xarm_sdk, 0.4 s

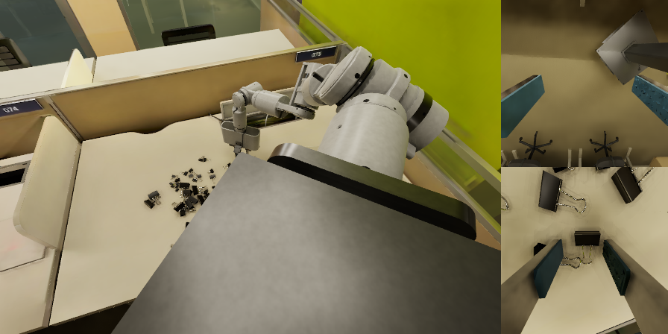R 394 -658 18, 0 0 -100, 99 11 0, 43. L 414 411 400, -4 -5 -100, -66 -74 6, 94. Base. Head -63 52. Camera 28 -58 862, 29 -53 -80, -89 -46 -2
right.set_servo_cartesian([394.1, -658.3, 18.2, 179.8, 0.1, 96.3])
right.set_gripper_position(386)
left.set_servo_cartesian([413.8, 411.0, 400.3, 176.6, -0.3, -41.7])
left.set_gripper_position(850)
base.move(0.0, 0.0, 0.0)
head.move(-63.0, 51.9)

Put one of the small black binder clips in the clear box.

right.set_servo_cartesian([394.6, -658.2, 14.7, 179.9, 0.1, 96.4])
right.set_gripper_position(138)
left.set_servo_cartesian([413.8, 411.0, 400.3, 176.5, -0.3, -41.7])
base.move(-0.2, -0.1, 0.0)
head.move(-62.8, 51.9)
